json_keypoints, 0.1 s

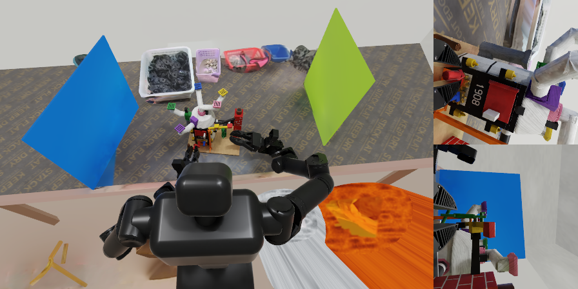R 441 -117 177, 12 94 32, 99 -13 -1, 17. L 435 80 71, 97 -19 -15, -14 -95 27, 18. Camera -167 -34 1178, 49 0 -87, -3 -100 -1
{"right": {"points": [426.5, -229.6, 138.2, 422.7, -114.5, 176.6, 459.5, -119.2, 176.4]}, "left": {"points": [318.5, 102.1, 89.3, 432.4, 61.8, 76.0, 437.7, 97.6, 66.0]}}

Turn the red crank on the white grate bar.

{"right": {"points": [426.5, -229.6, 138.1, 422.4, -114.4, 176.5, 459.8, -119.2, 176.2]}, "left": {"points": [318.8, 106.7, 83.4, 432.9, 67.2, 70.7, 437.6, 101.9, 58.9]}}
